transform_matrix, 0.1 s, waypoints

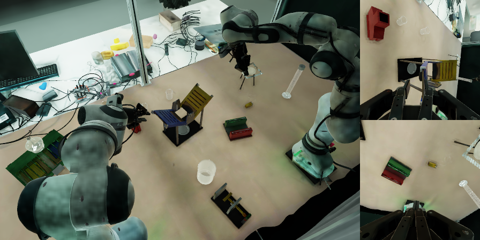R 456 -397 320, -44 -20 -88, 37 -93 3, 0. L 486 197 280, 17 -72 -67, 13 -66 74, 35. Camera -189 381 1154, 52 -29 -80, -49 -87 0
right matrix: 0.820 0.370 -0.437 0.456 0.310 -0.929 -0.204 -0.397 -0.481 0.032 -0.876 0.320; gripper: 0.000
left matrix: 0.977 0.131 0.168 0.486 0.212 -0.657 -0.724 0.197 0.015 0.743 -0.670 0.280; gripper: 0.035

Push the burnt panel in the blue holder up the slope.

right matrix: 0.851 0.332 -0.407 0.462 0.291 -0.943 -0.162 -0.359 -0.437 0.019 -0.899 0.325
left matrix: 0.983 0.099 0.152 0.459 0.181 -0.580 -0.794 0.182 0.010 0.809 -0.588 0.282; gripper: 0.034
